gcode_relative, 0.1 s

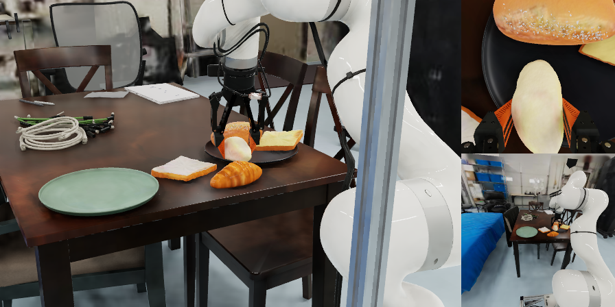R 749 -139 33, 19 -7 -98, -32 -95 0, 63. Camera -499 533 508, 84 -44 -32, -46 -89 0

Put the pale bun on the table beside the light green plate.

G91 G1 X-0.6 Y0.0 Z0.0 A0.1 B0.2 C0.0 S22.6
